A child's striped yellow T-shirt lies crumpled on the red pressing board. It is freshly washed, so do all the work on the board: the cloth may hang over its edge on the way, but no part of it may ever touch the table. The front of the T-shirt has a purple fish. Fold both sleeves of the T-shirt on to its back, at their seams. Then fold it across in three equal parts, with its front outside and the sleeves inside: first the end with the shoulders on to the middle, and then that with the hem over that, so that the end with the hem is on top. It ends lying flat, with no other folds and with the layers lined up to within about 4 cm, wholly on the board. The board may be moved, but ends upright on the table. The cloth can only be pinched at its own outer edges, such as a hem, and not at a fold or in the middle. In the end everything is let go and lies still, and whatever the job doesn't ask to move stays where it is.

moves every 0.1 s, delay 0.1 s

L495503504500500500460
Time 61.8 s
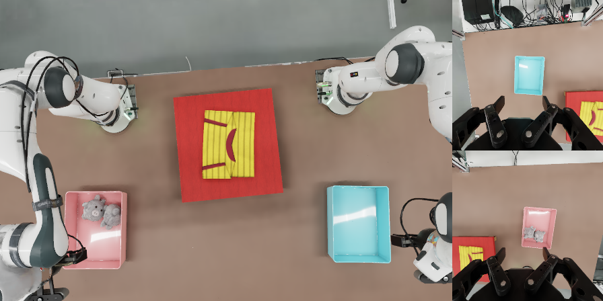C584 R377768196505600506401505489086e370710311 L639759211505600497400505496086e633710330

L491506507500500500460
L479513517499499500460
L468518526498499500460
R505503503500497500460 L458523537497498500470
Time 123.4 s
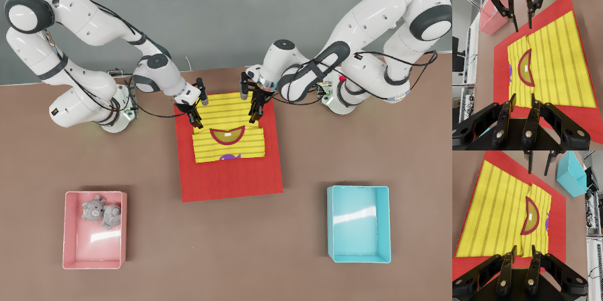C584 R470839314531586460523453415036e354731378 L524833319477584451499550587036e632712372

R493508581535514518500 L494531581541490485500
R494513577535514517500 L493534574538490485500
R496522559528512514500 L493539554529492488500
R498527544523510512500 L493542537522494490500
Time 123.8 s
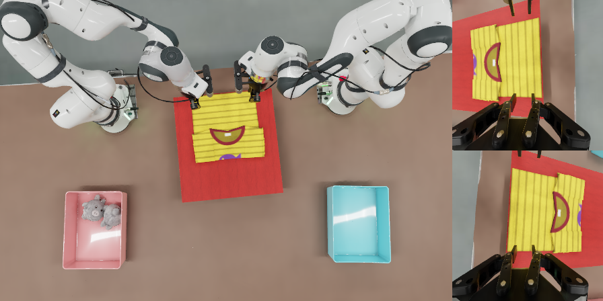C584 R466842339511599489516487402036e355725372 L524838345491599488492511599036e630710360

R501529527515507508500 L495544520514496492500
R503529516510505505500 L495542509509498495500
R507524509506504502500 L493536504506499497500
R508519506504504501500 L493531500504499498500
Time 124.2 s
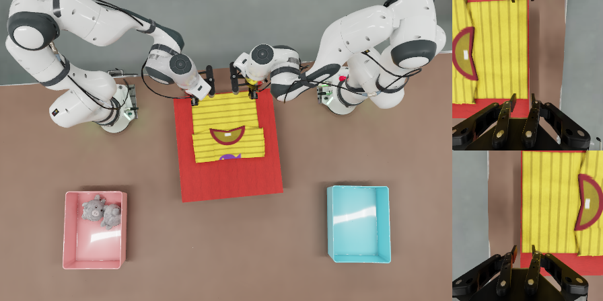C584 R465850344504600499514498401036e363720365 L524847351496600498490502599036e621710354

R507512505503503501500 L494524497
R507507504503503501500 L494519495
R507503504502503500500 L494515494
R508500503502503500500 L494513493
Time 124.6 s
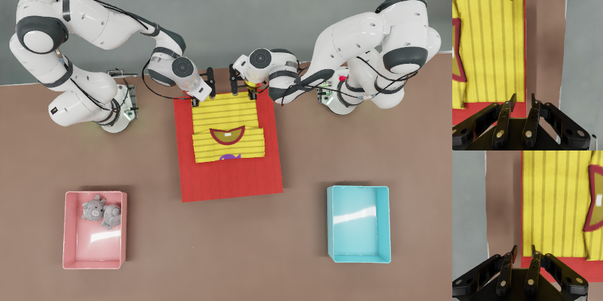C584 R464855344503600500513500401036e368718363 L524851352497600500490499600036e617710351

R508499503502503500500 L494512493
R508499503502503500500 L494511493
R508499503502503500500 L494511493
R507499503502503500500 L494511493
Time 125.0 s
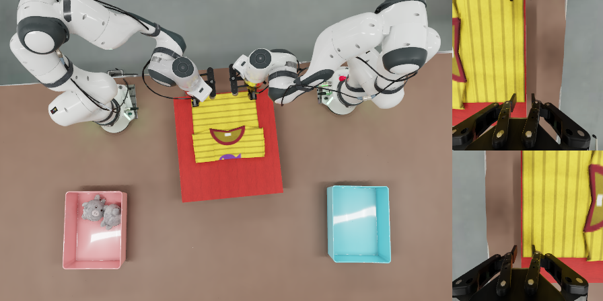C584 R465855345503600500513500401036e369718363 L524851352497600500490500600036e616710351

R505499502 L495511494
R503499502 L496510497
L498507499
L499503501
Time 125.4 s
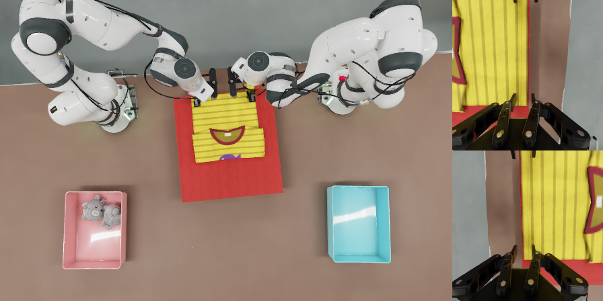C584 R467855345504600502510502401036e371718362 L523854350497600500489500599036e613711348

hold
R498500499 L501497500
R498500499 L502496500
R498500499 L502497500
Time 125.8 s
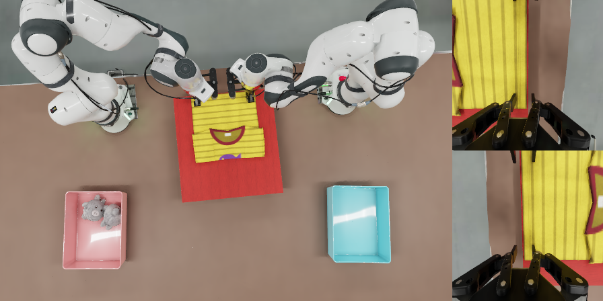C584 R467855346503600502510502401036e371717362 L522855350498600501489499599036e611711347

R498500499 L502497500
R498500499 L502497500
R498500498 L502497500
R498500498 L502497500
R498500498 L503497500
R498500498 L503498500
R498500498 L504499500
R499500499 L504500500
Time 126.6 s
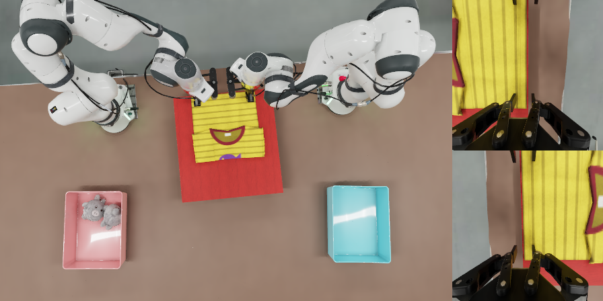C584 R467855346503600502510502401036e371717362 L521854350497600500489499599036e612711347

L504501500
L503501500
hold
hold
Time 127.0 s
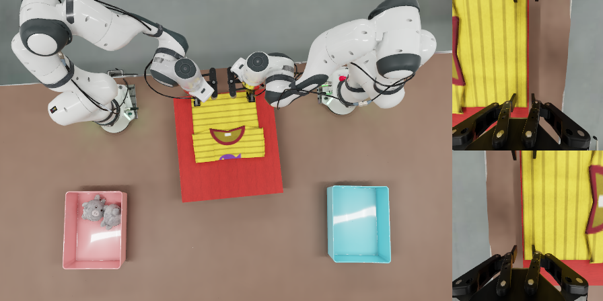C584 R467855346503600502510502401036e371717362 L523854350497600500489500599036e613711348

R500499498
R500499498
R500499498499500500464 L499500500500500500464
R500499498499500500464 L499500500500500500464
R500499498499500500465 L499500500500500500464
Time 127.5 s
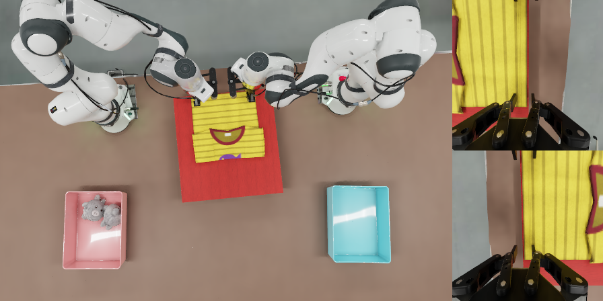C584 R467855346503600502510502401028e371717362 L523854350497600500489500599028e613711348

R500499498499500500480 L499500500500500500479
R500499498499500500489 L499500500500500500489
R500499498499500500489 L499500500500500500489
R500499498499500500489 L499500500500500500489
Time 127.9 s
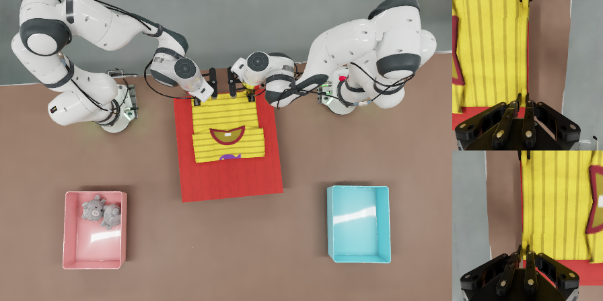C584 R467855346503600502510502401012e371717362 L523854350497600500489500599011e613711348

R499500499
hold
hold
hold
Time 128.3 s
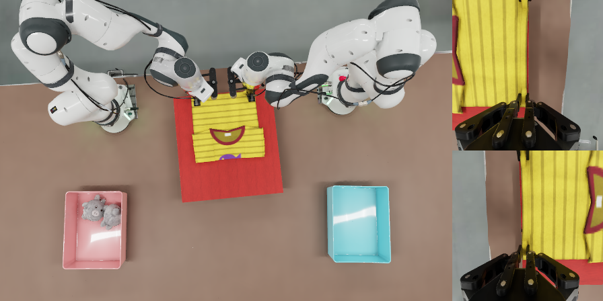C584 R467855345503600501510501401012e370718362 L523854350497600500489500599011e613711348

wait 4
R500493499502500500490 L499493499501500500490
R501486498 L500486498502500500490
R502470494506500500490 L501470493506500501490
R503456490509499500490 L502455489509500501490
R505446482512498500490 L504444480512501502490
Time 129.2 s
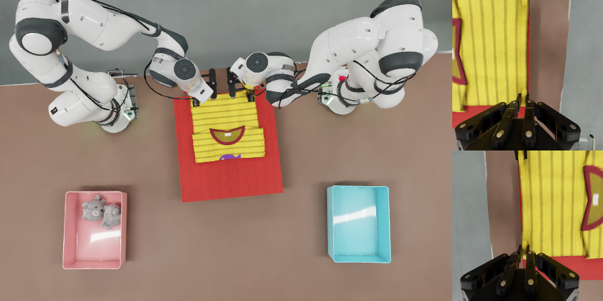C584 R466851344502600504509504400012e368717362 L522851350498600503488497599011e616710349

R507441476514498500490 L505438474513501503490
R507444468516498500490 L506441468516501503490
R507449463517497500490 L506447465518501503490
R508458456519497501490 L505457459520501503490
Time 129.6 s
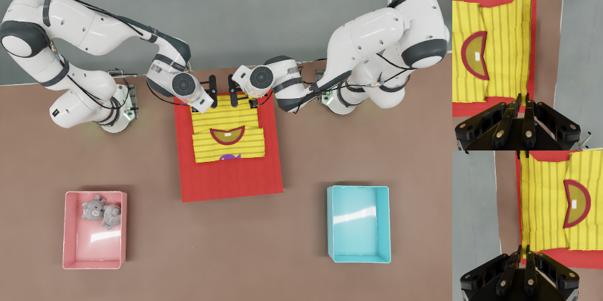C584 R467833337501599517508517402012e362717360 L524833341497599514488485598011e627709354

R509466450520498501490 L503465454521501504490
R511477444521498501490 L501476448522501504490
R514487441523498502490 L500484445522501504490
R517500439525498502490 L498496443523500504490
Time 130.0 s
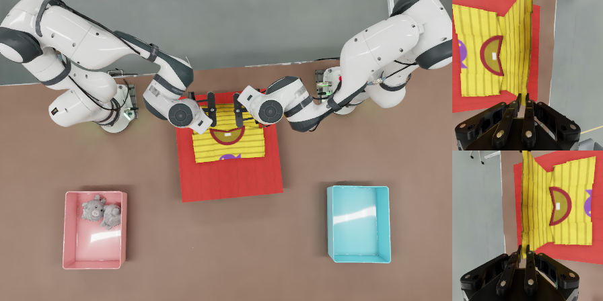C584 R466821322501595531508530405012e366714354 L528821326495595531489469594011e630709352

R519509437526498502490 L494506442523500503490
R521520437526498502490 L492519442523501503490
R521527438526498501490 L490528443523501504490
R521537443526498500490 L489538446523501504490
